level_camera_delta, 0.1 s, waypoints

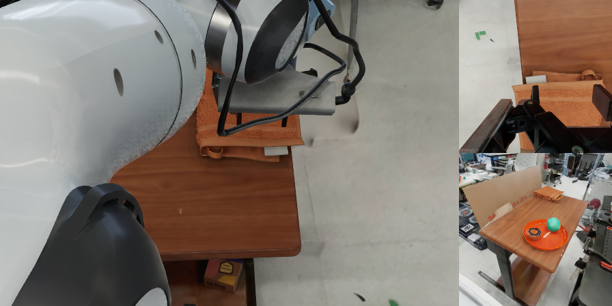R 47 726 488, -1 100 -2, -100 -1 2, 61. Camera 884, 0 86 51, 100 0 0

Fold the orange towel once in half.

R509519546502498501501
